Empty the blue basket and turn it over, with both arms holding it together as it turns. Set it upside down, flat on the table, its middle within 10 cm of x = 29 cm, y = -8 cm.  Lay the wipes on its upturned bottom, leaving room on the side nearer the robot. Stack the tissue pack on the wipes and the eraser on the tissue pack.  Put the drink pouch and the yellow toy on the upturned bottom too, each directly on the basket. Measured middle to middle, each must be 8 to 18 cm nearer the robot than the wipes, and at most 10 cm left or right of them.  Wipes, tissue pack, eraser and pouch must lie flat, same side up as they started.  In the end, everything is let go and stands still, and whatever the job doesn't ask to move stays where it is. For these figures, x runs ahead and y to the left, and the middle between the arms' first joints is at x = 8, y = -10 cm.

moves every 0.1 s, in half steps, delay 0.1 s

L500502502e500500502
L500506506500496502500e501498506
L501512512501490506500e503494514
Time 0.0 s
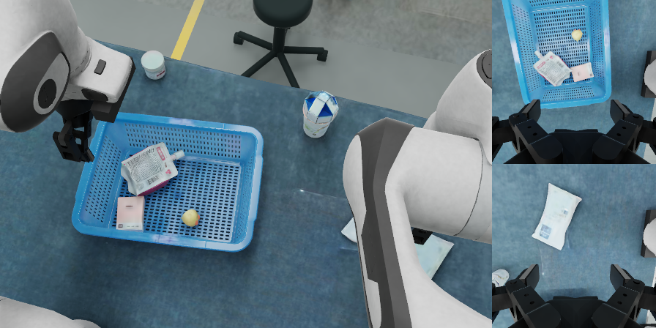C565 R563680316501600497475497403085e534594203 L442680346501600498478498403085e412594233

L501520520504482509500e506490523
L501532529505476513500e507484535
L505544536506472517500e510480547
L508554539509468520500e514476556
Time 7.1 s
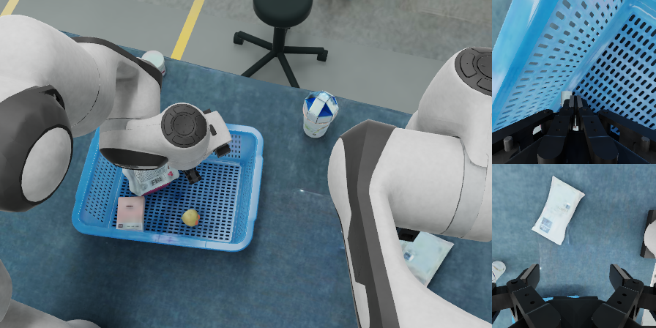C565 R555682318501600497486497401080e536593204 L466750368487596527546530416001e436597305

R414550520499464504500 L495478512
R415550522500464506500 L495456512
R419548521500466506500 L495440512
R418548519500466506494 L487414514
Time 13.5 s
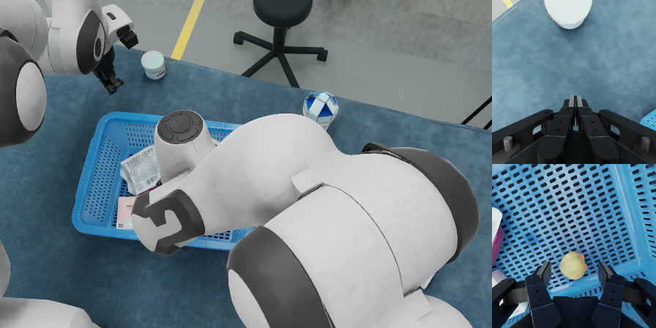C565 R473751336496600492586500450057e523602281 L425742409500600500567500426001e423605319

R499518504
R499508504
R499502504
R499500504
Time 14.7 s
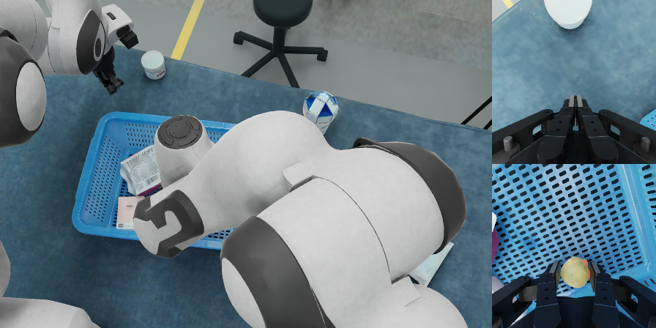C565 R472753337496600493586500449026e522604283 L425742409500600500567500426001e423605319

R501500498500500500474
R501500498500500500474
R501500498500500500474
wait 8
R501470498
R501440498
R503436497
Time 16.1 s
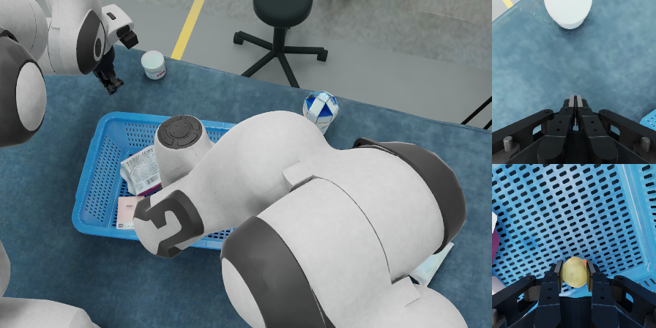C565 R472753337496600494586500449027e522603281 L425742409500600500567500426001e423605319

R505398495 L505470497500500500514
R506366490 L510440491500500500512
R515340488 L520400482500500500530
R524324488 L529368474502500500521
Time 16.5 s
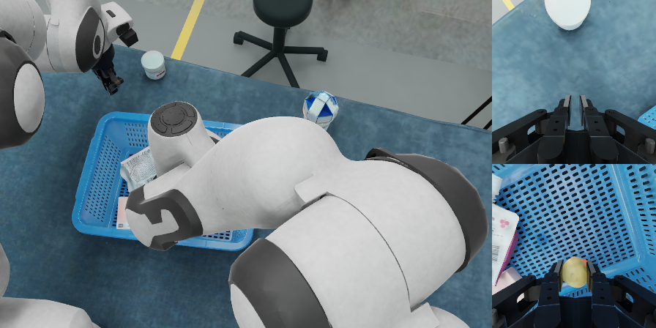C565 R471739339496600494585500448027e525598274 L425737409500600499567500426014e423603315

R551354491 L539374457504502501531
R573388494 L547394441507504504524
R589424494 L549420426508504506516
R600464495494496501490 L553454414509506510508
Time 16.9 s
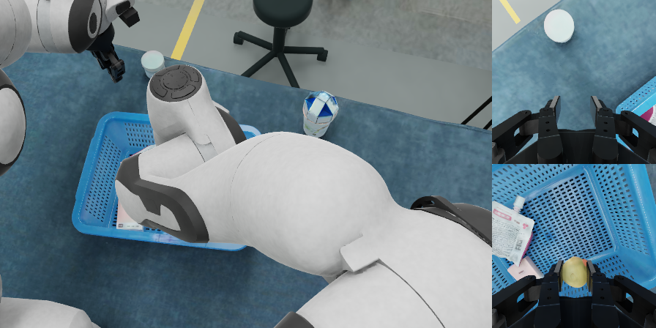C565 R478720341497600496585501447027e530591261 L432720405500600502565502424045e424595304

R602488497494496501490 L554476410509508512500
R603500499495496503490 L556488410514510513500
R575500494495496503490 L540496436513506509500
R573498496495498503490 L540498438517506508500
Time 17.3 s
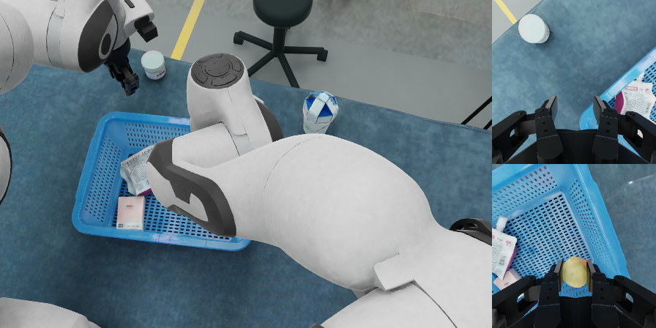C565 R493721343498600494585499447027e533590258 L441716394496600505560506421045e425591293

R574498500497496505490 L542500438518508508500
R585498503497496505490 L550500430519510510500
R568496499499496504490 L541500442516506506500
R573498502 L544498439516508506500
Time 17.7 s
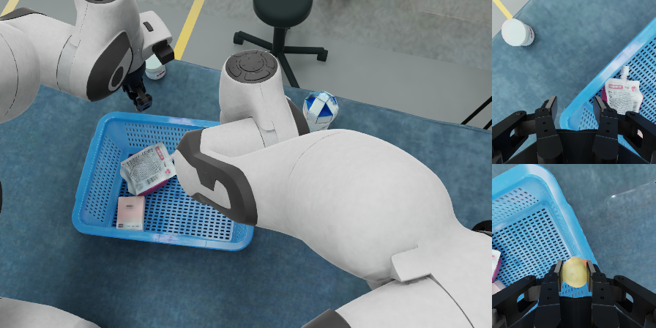C565 R504722345498600493585498447027e535590259 L447717385492599510556512418045e426589286

R575498504499496504490 L546496439518508506500
R584500506499496504490 L555498430520510507500
R569498503501496504490 L545498443518506506500
R571500505501496504490 L547498441518508506500
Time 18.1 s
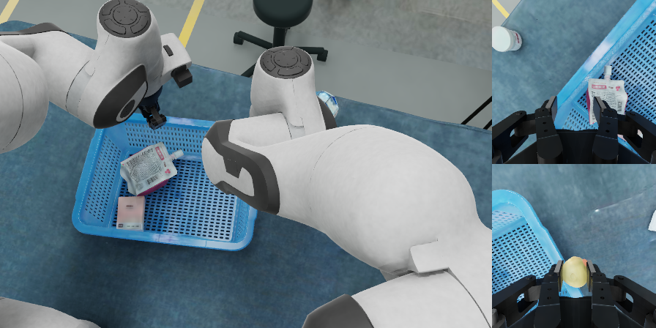C565 R515723347498600493585498447027e537590259 L454717377489598516551519416045e426587279

R576502508501496504490 L548500438518510506500
R585506509501496504490 L555500432520510505500
R568504508501496504490 L546500445517508502500
R570514509501494504490 L543518450517508502500
